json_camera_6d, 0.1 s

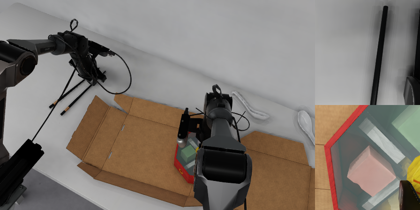R 144 133 1059, 0 61 79, 19 -78 60, 24. L -227 -84 1285, 10 47 88, 83 44 -34, 4. Camera 984, 0 -61 -79
{"right": {"position": [0.144, 0.133, 1.059], "rotation": [-0.981, -0.154, 0.116, 0.193, -0.780, 0.596], "gripper": 0.024}, "left": {"position": [-0.227, -0.084, 1.285], "rotation": [0.546, -0.761, 0.349, 0.831, 0.443, -0.335], "gripper": 0.004}}

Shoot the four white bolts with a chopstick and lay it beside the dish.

{"right": {"position": [0.143, 0.132, 1.060], "rotation": [-1.000, 0.006, -0.005, -0.008, -0.793, 0.609], "gripper": 0.010}, "left": {"position": [-0.228, -0.084, 1.283], "rotation": [0.537, -0.787, 0.303, 0.833, 0.438, -0.338], "gripper": 0.000}}
